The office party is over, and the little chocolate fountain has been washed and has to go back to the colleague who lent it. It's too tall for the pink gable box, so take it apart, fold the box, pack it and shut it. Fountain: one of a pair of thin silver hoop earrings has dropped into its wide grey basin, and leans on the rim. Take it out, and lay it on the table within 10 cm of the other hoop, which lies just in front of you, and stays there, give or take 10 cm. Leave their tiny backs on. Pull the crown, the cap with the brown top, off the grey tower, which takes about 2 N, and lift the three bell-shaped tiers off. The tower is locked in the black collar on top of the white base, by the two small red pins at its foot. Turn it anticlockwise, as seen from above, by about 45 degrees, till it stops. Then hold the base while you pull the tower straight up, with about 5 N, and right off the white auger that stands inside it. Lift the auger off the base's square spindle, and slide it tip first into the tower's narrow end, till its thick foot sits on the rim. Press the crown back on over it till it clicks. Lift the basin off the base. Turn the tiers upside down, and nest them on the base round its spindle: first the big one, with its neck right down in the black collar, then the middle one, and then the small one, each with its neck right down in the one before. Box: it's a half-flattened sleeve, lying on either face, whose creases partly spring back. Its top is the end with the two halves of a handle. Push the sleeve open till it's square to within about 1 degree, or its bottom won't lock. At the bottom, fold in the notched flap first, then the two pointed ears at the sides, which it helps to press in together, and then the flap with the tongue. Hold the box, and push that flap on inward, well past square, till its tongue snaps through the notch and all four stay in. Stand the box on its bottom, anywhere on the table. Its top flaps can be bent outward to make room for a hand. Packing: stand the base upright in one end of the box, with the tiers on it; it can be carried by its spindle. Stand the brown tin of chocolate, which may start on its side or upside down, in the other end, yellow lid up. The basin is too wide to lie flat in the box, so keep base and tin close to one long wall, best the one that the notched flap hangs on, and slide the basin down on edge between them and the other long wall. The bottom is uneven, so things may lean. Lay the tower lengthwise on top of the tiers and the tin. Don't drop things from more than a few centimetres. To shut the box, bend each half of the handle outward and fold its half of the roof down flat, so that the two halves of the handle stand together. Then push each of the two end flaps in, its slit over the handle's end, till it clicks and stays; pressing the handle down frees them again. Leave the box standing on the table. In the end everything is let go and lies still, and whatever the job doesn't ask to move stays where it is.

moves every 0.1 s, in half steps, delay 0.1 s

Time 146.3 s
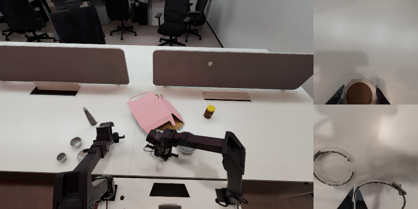C550 R506699323489599505595512472002 L432697354490577563599500515034

R506532506
R508518507
R508502507
R508498507
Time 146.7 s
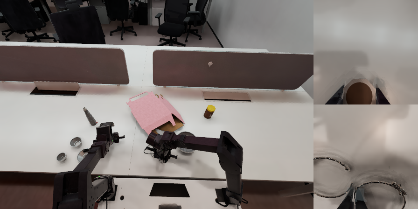C550 R506703323488599504596512473002 L432697354490577563599500515034

R508498507
R508498507
R510498507
R508498507
R508498507
R509498505
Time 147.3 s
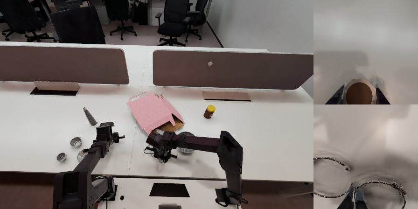C550 R506703323488599504596513474002 L432697354490577563599500515034

R507498504
R506498502
R504498501
hold
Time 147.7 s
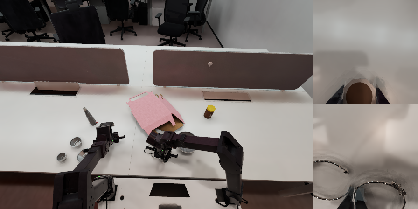C550 R507703324489599506596512474002 L432697354490577563599500515034

hold
hold
hold
hold
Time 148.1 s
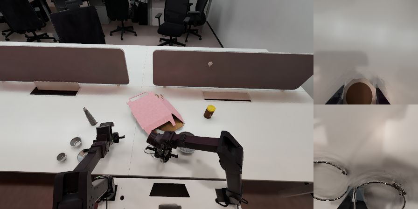C550 R507703324490599505596511474002 L432697354490577563599500515034

hold
R498500499499500502514 L498474501
R496500499499500502514 L498450501
R498480499499500502511 L483420509500492500490
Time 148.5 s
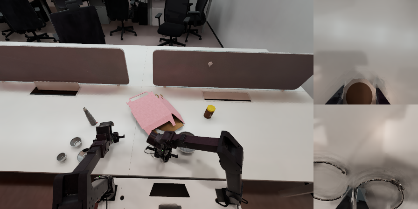C550 R507703324490599506596512474014 L432692355490576564599500515034

R501462498 L467408511498486499490
R501430498 L456400514496482499490
R501410498 L455402511496482499490
R516406522510486503500 L447412515494482498490
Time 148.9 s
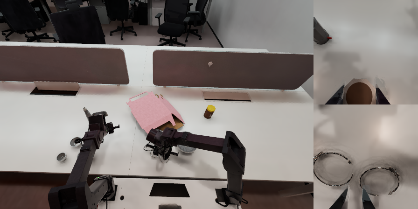C550 R506691325489599506596512474015 L425672359484575564597500525034

R531412543518472503500 L439418521494482498490
R545422570526458504500 L426432530494484498490
R549430586531452507500 L418444536496484499490
R554450596537446503533 L413456538497486497490
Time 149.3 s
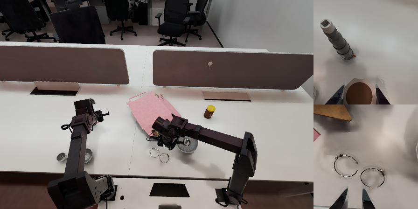C550 R514676336483597516598518496015 L410658366475576560593501537034

R551466601541442502533 L412456542499486498490
R551494606545444495520 L447474523499492498490
R550510609548446494500 L486492506
R548520611549448492500 L506502495
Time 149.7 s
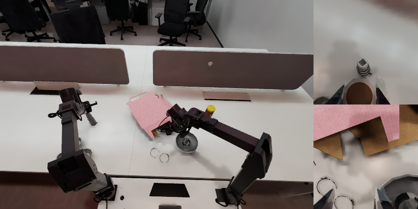C550 R525674354476592532594513532047 L399653371472577558590500544034

R545520612549448490500 L504500499
R520506571533466495500
R499496531516482501500
R486494504507492504500
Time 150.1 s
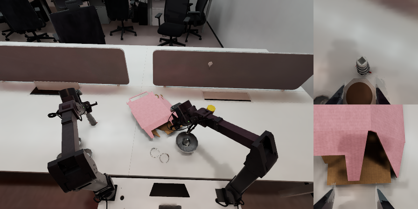C550 R532677368473586544585500552047 L399653371472577558590500543034

R491498501503496503500
R491496501
R493494502
R493494502
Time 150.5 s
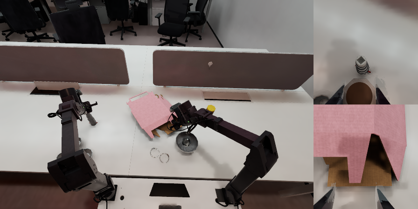C550 R532677368472585544585500553047 L399653371473577558590500543034

R496496501
hold
hold
hold
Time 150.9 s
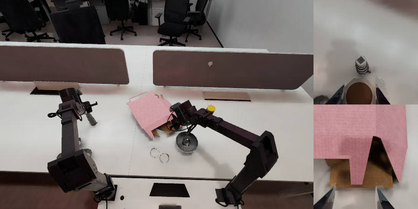C550 R531677368472585545585500553047 L399653371473577558590500543034

hold
R495518511 L491500516
R487538521 L482502532
R486550525 L476504543501500502490
R489548522 L474502544
R489540522 L479504533
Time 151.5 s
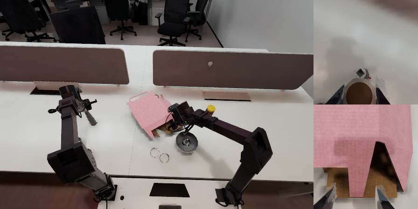C550 R529683372471585545584500554047 L396654378473577557591500542034

R490538520 L485510521
R494526513 L491514510
R500512508 L492518506
R501504504500500500471 L493526502
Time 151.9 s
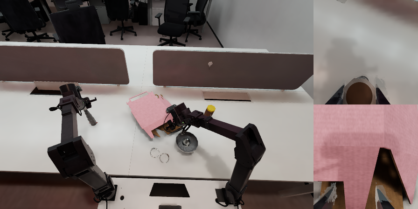C550 R527688374471585545584500554047 L395656381473577558591500542034

R501504502500500500471 L496532501
R501504502500500500483 L496534501
R501504502500502500494 L496534501
R501504502500502500494 L496522501
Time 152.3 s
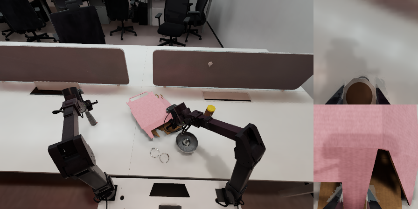C550 R527688374471584545584500554025 L394662381472576558591500542034

R502504501498502499494 L496512499
R502504501498500499504 L499510496
R502504499 L499510496
R502502499498500499490 L500510494
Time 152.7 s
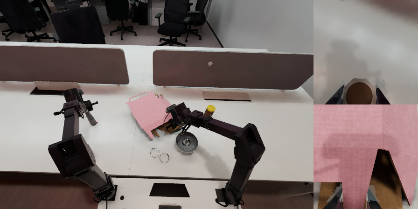C550 R527688375471584545584500554025 L394662382471575559590501543034

R502502499498500499504 L502510494
L502510494
L502510494
L502508494
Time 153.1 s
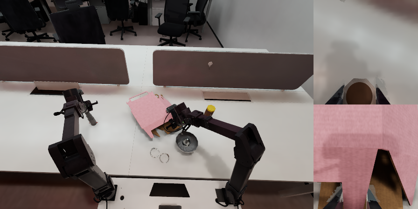C550 R527688375471585545584501554025 L394662382471575560590501543034

R501502498500500500490 L502508494
R501502498500500500504 L502508494
L501508496
L503508497
L501508496
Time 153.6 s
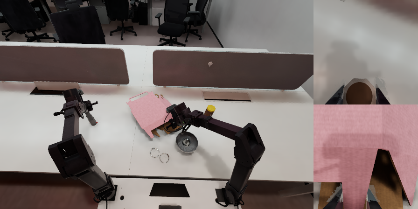C550 R527688375471585545584501554025 L394662382471575560590501543034

L501506496
L503506497
R500498500501500498490 L503508497
L501508496
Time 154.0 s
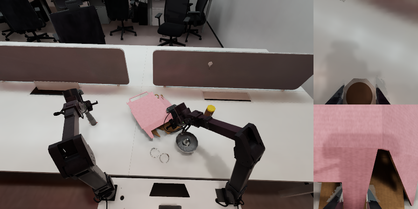C550 R527689374471585545584501554025 L394662382471575560590501543034

R500498500501500498504 L501506496
R490498493500506500500 L501504496
R479498485500512500500 L503500497
R465498479500522500500
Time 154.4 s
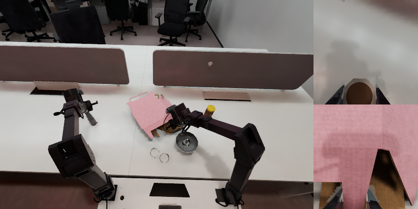C550 R526689373473585545586501551025 L394662381472576559590501543034

R457498476502526501500
R451496477501530502500 L500500500500500500523
R448494478501534502500 L500500500500500500523
R447494482501536502500 L496490505506500502516
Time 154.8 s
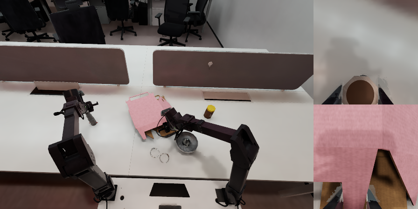C550 R517689367481586548593500537025 L395666379474580555590500543053

R448494484503536503500 L493472515511500505500
R449494489504536501500 L504452493509500505500
R449494491504536501500 L516436469506500502500
R449492491504536501500 L543440448500512500500
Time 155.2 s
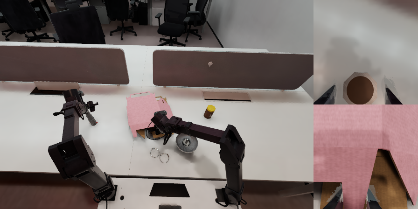C550 R504689363491586551599500516025 L397657376473576558591500542055

R452492494504536501500 L560462439492522500500
R457494497504532501500 L578482436484534497500
R463494499504530499500 L586490436482540497500
R470494501502526499500 L589492435483542495469
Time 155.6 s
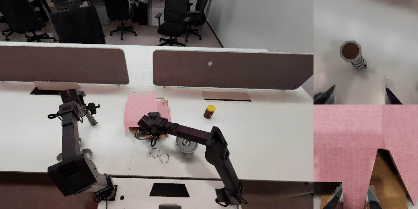C550 R495689362500585552600501498025 L410652365484581557597502524050

R477494501502520499500 L589492433483540495469
R491494503504512499500 L589494433483540495480
R501494504504508499500 L589494433483540495500
R503494505504504499500 L557498459489528496500
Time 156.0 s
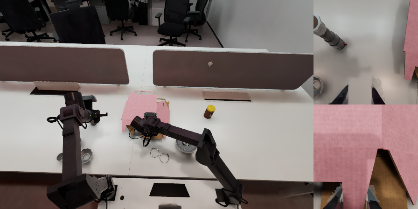C550 R493689361504586551600501492025 L425650353499586551600501501025

R502494507 L524500482494514498500
R502494507 L505500497
R502494507
R502494507
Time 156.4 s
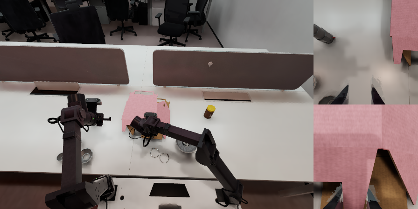C550 R493689361504585552600500491025 L427650352501587549600501497025

R500496506
R499496504
hold
hold
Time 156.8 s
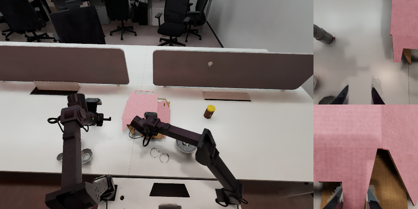C550 R493688362505585553600500491025 L427650352501587549600501497025

hold
hold
R489500501
R480498502
R485500500
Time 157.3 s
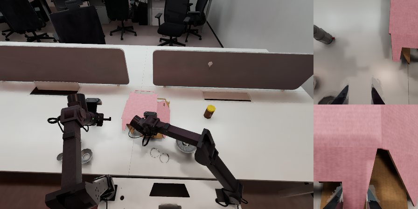C550 R491688363504584554600501491025 L427650352501587549600500497025

R494502494
R497502495498500499519
R499502496498500499519
R499504496498498499513
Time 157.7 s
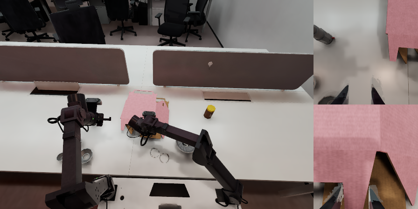C550 R490688363505584554599501490043 L427650352501587549600500497025

R500506494
R500472481 L543506496496514501500
R500436473496496501500 L588514493491528501500
R533428493479468502500 L608518487489534501500
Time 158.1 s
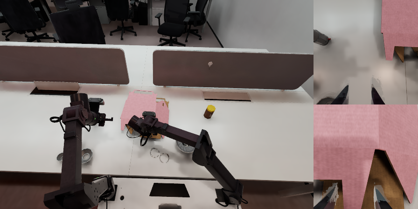C550 R490684361505584553600500491043 L435650352506588547599500486025

R573436520461440505500 L605520484487532502500
R601452552455420509500 L605520484488530505500
R605462559456408514500 L605522486488530507500
R596472548471398527500 L602520487489530507500
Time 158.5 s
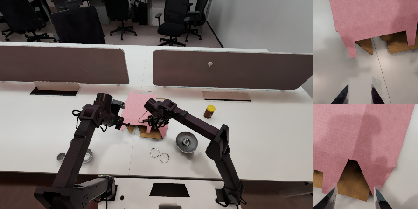C550 R508673370484595528596507529043 L457654349515591538593500462025

R589472538482394538500 L602518489489532507500
R588480541509402553460 L602516489489532507500
R585492543527408561460 L603516490491532508500
R578498545551420566470 L603518490491532508500
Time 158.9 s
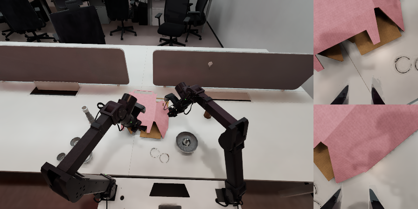C550 R531673379446584506555531578005 L481658347520595525579500439025

R573496547567430569490 L603516490493534508500
R571490549575436569500 L602516489493534510500
R573488549580440568500 L602516489495534511500
R540490527552458547500 L602518489495536511500
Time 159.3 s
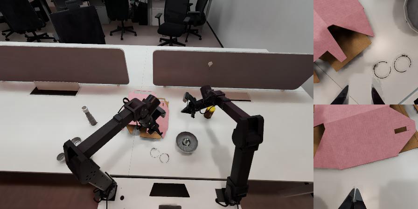C550 R547674389417554510517507598000 L503661345520597516562499422025

R508492502526478525500 L602518489495536511500
R484482491510488514500 L602516489495538511500
R489482495503494509500 L600518487494538513500
R495484496501496509500 L598524488496538513500
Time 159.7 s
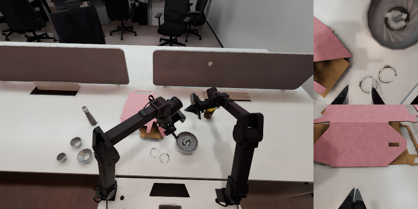C550 R547675389414550509511501599000 L521664344518598509544500410025

R495486496501498509500 L596532487496538513500
R497490497500498506500 L593540491498540514500
R499494498 L590542492498540514500
R501494498 L550528494499526510500
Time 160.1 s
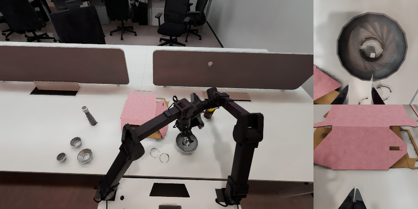C550 R546673389412547508510501600000 L543670343514599503520500402025

L506512495500510508500
L489494501
L492494506
L493496504
